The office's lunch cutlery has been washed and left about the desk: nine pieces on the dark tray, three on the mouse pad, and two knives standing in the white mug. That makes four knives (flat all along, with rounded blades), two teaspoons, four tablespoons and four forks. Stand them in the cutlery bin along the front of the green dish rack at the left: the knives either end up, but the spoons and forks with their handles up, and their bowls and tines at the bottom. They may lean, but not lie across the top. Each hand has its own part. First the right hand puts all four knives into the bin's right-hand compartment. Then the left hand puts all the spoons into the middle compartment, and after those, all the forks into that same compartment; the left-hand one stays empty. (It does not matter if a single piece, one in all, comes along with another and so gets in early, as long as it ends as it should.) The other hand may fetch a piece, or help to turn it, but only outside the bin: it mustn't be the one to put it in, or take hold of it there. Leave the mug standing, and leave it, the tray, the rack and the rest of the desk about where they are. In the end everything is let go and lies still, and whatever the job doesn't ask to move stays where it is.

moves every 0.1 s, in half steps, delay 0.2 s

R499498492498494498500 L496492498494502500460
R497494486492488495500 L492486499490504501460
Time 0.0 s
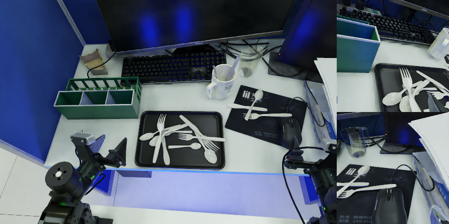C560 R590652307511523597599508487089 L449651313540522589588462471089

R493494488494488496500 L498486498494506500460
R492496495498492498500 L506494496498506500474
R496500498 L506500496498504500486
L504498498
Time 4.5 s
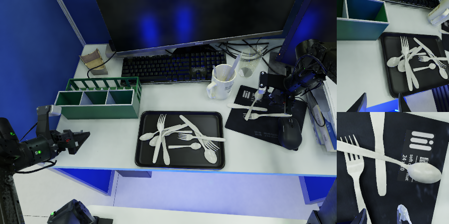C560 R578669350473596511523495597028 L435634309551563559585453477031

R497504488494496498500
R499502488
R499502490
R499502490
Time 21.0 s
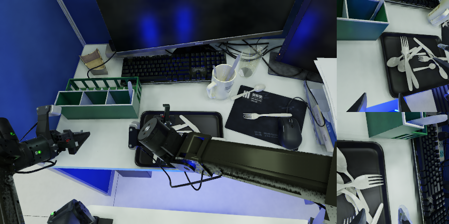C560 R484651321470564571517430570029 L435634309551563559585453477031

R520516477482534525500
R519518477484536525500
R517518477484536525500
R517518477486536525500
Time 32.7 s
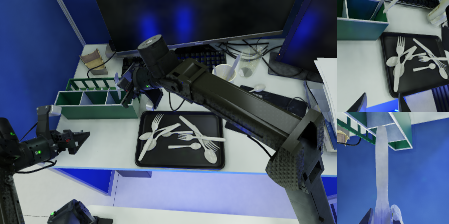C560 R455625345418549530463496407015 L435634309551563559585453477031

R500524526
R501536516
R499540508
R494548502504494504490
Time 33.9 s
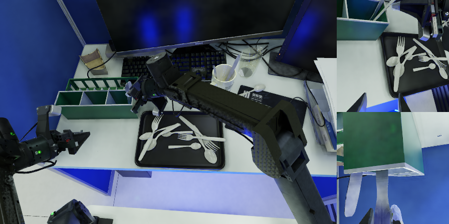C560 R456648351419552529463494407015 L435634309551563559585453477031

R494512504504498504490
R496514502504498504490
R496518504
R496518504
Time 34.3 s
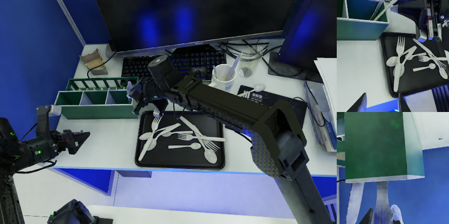C560 R457650351419551529463494407015 L435634309551563559585453477031

R496514504
R496514504
R496508504
R496504504
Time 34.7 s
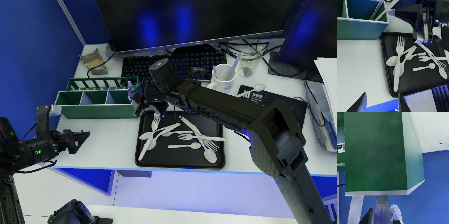C560 R457653351419551529463494407015 L435634309551563559585453477031

R496500504
R496500504
R496502504
hold
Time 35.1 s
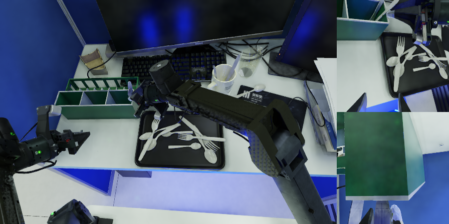C560 R457654351419550529463494407015 L435634309551563559585453477031

hold
hold
hold
hold
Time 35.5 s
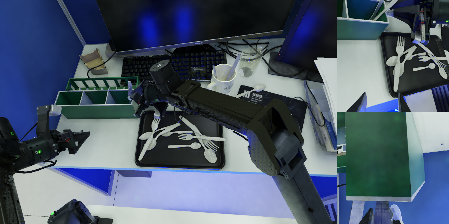C560 R456654352418549529464495407015 L435634309551563559585453477031

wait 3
R500500500500498500516
R500500500500498500516
R506492498500500500513
R512486497
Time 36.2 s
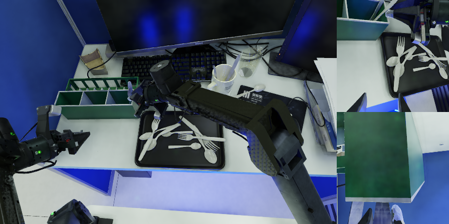C560 R456654352418549529464495407023 L435634309551563559585453477031

R525470488
R535452482
R536446476504498498500
R536452470506494494500
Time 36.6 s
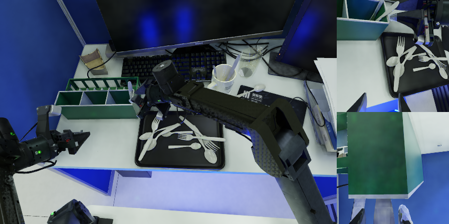C560 R459652350418550529464495407030 L435634309551563559585453477031

R536472472511488485500
R536484476519482477500
R537494484522480472500
R539496485524478470500
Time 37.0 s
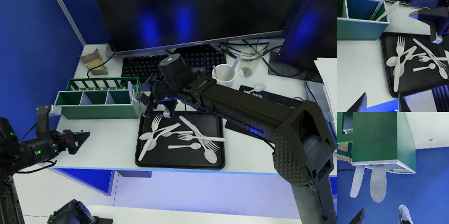C560 R465644346419552528469502405030 L435634309551563559585453477031

R539492489528478470500
R540490491528478470500
R540490493528478468507
R542492495528476468507
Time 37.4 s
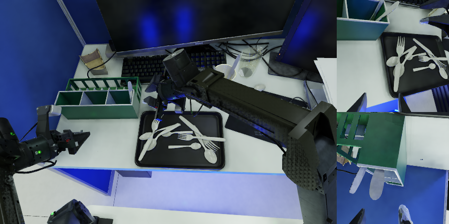C560 R472644343425561525485520403030 L435634309551563559585453477031

R544492497528476468500
R544494499528478468500
R544494499528478468500
R544492499528478468500
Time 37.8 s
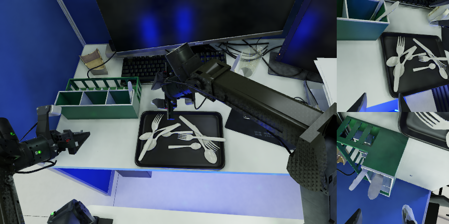C560 R478643343433570524505537407036 L435634309551563559585453477031

R544492501528478468500
R544492503528476468500
R544492503528476468500
R544492505528478468500
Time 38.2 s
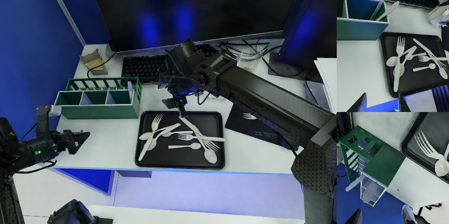C560 R485642343442577527526549416036 L435634309551563559585453477031

R544492505528478468500
R545492507528478468500
R547492507528478468500
R547494507528476468500
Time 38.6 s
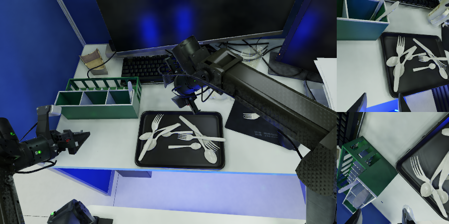C560 R492642344451581532546555431036 L435634309551563559585453477031

R545496507528476466500
R545496509528478466500
R545496509528478466500
R545494511528478468500
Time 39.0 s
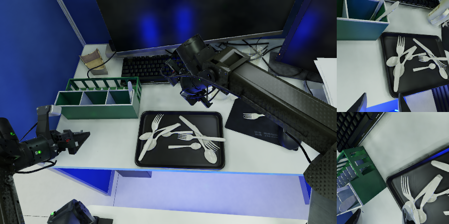C560 R499641345461583539566555449036 L435634309551563559585453477031

R545492513528478468500
R543490515530478468500
R543490515530478468500
R541490515530478468500
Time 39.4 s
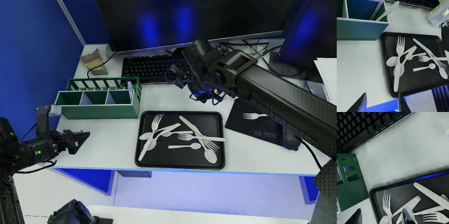C560 R506641347469583547582548468036 L435634309551563559585453477031

R541490517530478468500
R541490517530478468500
R541490517530478468500
R541490517530478468500
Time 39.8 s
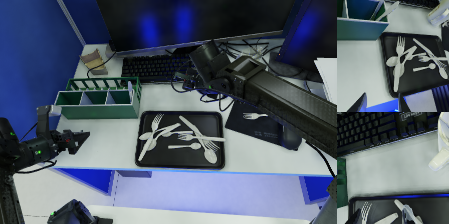C560 R513640349476579557592536489036 L435634309551563559585453477031

R539490517530478468500
R539488519530478468500
R537488520530478470500
R537488520530478470500
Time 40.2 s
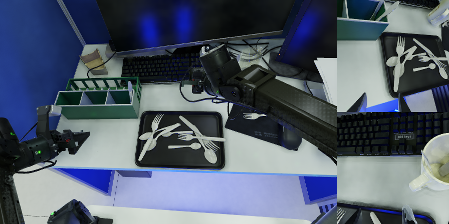C560 R519640352480572566598519509036 L435634309551563559585453477031

R535488518528480470500
R529488516524484474500
R525490514521488479500
R517492509513494487500
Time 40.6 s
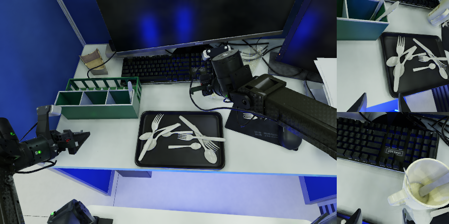C560 R526640354481565574597500525036 L435634309551563559585453477031

R516492507511494489500
R516492507511494487500
R519494509513492487500
R517494509513490487500
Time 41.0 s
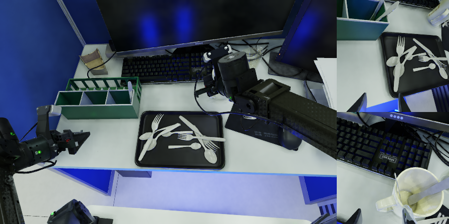C560 R528639356481560578595490531036 L435634309551563559585453477031

R514494507511492489500
R506492504508496493500
R502492500
R502494500
